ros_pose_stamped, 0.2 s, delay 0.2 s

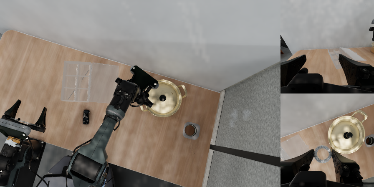R 366 -215 138, 19 -7 -98, -33 -94 0, 53. L 178 161 159, 98 3 -20, 3 -100 -4, 100. Camera 221 -277 1121, 14 5 -99, 31 -95 0
right_pose: {position: {x: 0.3659, y: -0.2146, z: 0.1379}, orientation: {x: 0.981, y: -0.166, z: 0.100, w: 0.017}}
right_gripper: {position: 0.0527}
left_pose: {position: {x: 0.1778, y: 0.1613, z: 0.1594}, orientation: {x: -0.775, y: 0.003, z: -0.631, w: 0.025}}
left_gripper: {position: 0.0998}

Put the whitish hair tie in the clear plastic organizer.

right_pose: {position: {x: 0.3487, y: -0.1665, z: 0.1392}, orientation: {x: 0.979, y: -0.181, z: 0.086, w: 0.027}}
right_gripper: {position: 0.0479}
